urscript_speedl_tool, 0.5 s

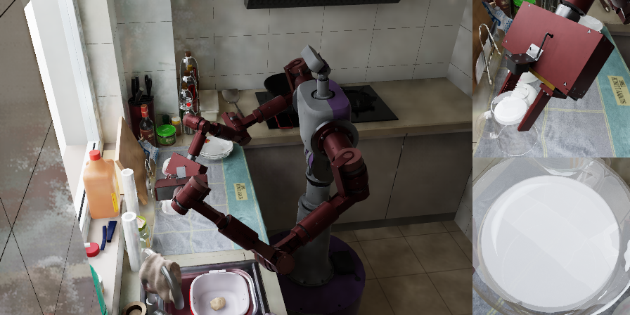R -237 1133 1384, -40 75 -52, -72 10 69, 62. L -177 942 1261, -7 35 94, 99 -7 10, 92. Camera 1278, 0 56 83, 100 0 0

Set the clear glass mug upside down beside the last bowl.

speedl(in_tool([-0.058, -0.003, 0.085, -0.05, 0.02, -0.21]), a=5) # right
rq_move(197) # right
speedl(in_tool([0.000, 0.000, 0.000, 0.00, 0.00, 0.00]), a=5) # left
rq_move(0) # left
